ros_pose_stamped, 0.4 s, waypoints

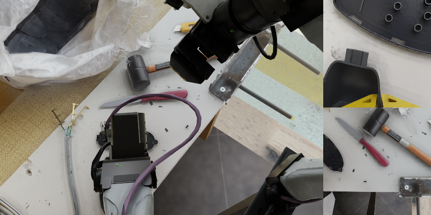R 271 -279 284, 42 -1 -91, -1 -100 1, 94. L 297 -72 33, 30 -8 -95, -61 -79 -12, 3. Camera 144 0 751, 22 -30 -93, -81 -59 0
right_pose: {position: {x: 0.2706, y: -0.2794, z: 0.2840}, orientation: {x: 0.977, y: -0.003, z: 0.215, w: 0.004}}
right_gripper: {position: 0.0944}
left_pose: {position: {x: 0.2970, y: -0.0720, z: 0.0331}, orientation: {x: -0.932, y: 0.327, z: -0.157, w: 0.010}}
left_gripper: {position: 0.0026}

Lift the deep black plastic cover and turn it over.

right_pose: {position: {x: 0.2715, y: -0.2674, z: 0.2840}, orientation: {x: 0.976, y: 0.003, z: 0.216, w: -0.040}}
left_pose: {position: {x: 0.3021, y: -0.0700, z: 0.1034}, orientation: {x: -0.938, y: 0.279, z: -0.173, w: -0.109}}
left_gripper: {position: 0.0000}
